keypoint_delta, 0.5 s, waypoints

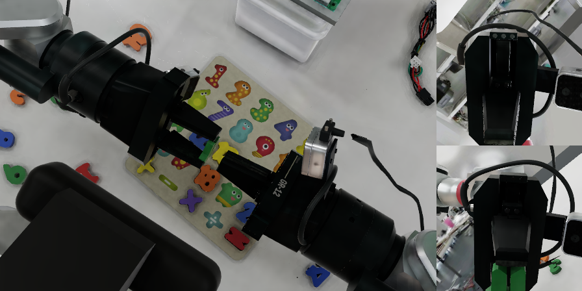R 15 639 91, -85 1 53, 41 65 64, 0. L -20 632 116, 85 -1 -53, 36 -73 58, 32. Camera 826, 0 98 18, 100 0 0

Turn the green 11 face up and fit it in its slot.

R486551487497586464501573471 L499500501496509493504492507
